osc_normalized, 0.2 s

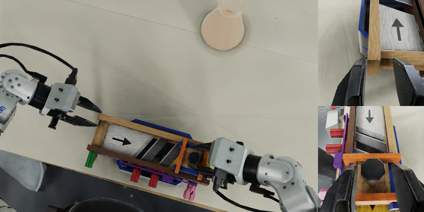R 216 -91 153, 7 85 -52, 100 -9 0, 32. L 259 127 106, -9 -86 -50, -100 8 4, 25. Camera 102 -44 918, 25 6 -97, 22 -98 0

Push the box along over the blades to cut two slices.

[0.003, 0.048, 0.092, 0.026, -0.086, 0.038, 0.23, 0.017, 0.071, 0.106, -0.022, -0.026, -0.027, 0.37]
